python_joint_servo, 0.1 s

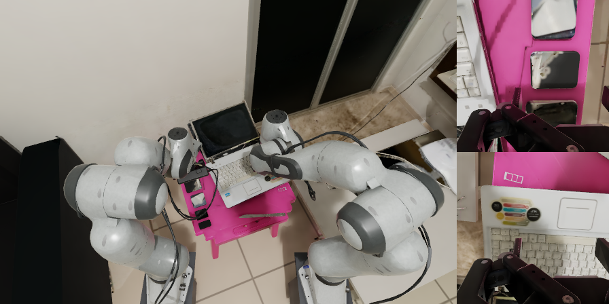R joints 8 -10 21 -146 5 137 -3, 389 -90 340, 0 0 -100, -49 87 0, 83. L joints -15 -4 6 -158 0 154 -28, 384 241 252, 0 0 -100, -34 94 0, 88. Camera -190 40 1388, 53 3 -85, 1 -100 -2
right.servo_j([0.147, -0.168, 0.365, -2.549, 0.086, 2.387, -0.048])
right.gripper.move(0.083)
left.servo_j([-0.265, -0.076, 0.102, -2.762, -0.005, 2.682, -0.488])
left.gripper.move(0.088)

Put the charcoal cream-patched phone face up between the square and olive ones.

right.gripper.move(0.082)
left.servo_j([-0.262, -0.098, 0.103, -2.759, 0.007, 2.657, -0.494])
